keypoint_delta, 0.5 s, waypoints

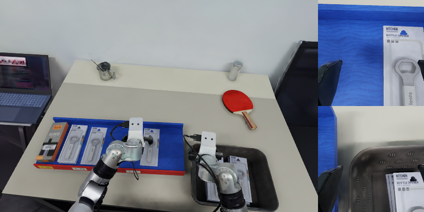R 182 651 320, 14 69 71, 99 -4 -15, 78. L -61 658 369, 6 73 69, 100 -3 -5, 79. Camera 774, 2 78 63, 100 -3 0

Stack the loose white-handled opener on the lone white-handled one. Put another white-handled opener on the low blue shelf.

R632493454493517485501524474 L546508506498514488489508487
